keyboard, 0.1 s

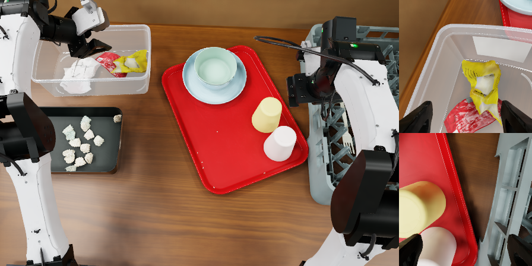R 253 675 394, 0 96 27, 100 -2 9, 71. L -252 665 566, 61 69 39, 31 24 -92, 56. Camera 817, 0 91 41, 100 0 0

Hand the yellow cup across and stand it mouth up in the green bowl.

R> a17 f5 w4 i1 q1 z11
